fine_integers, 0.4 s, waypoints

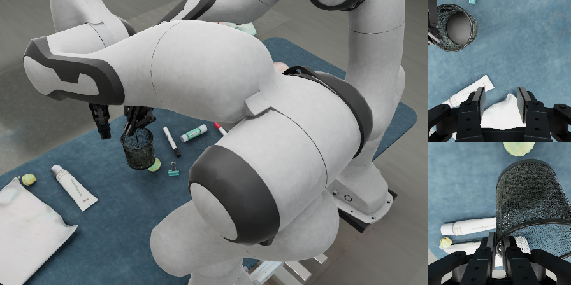R 463 166 178, 1 59 -81, -100 1 -1, 7. L 360 275 336, 3 3 -100, -92 40 -1, 34. Camera -274 504 963, 51 -45 -74, -66 -75 0
46259,16604,17826,-18526,18587,5919,655,35994,27476,33596,-16984,25961,180,3416

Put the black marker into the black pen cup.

44917,2976,20054,-17652,18373,6021,1,39790,16810,26474,-10503,28796,-34,3431
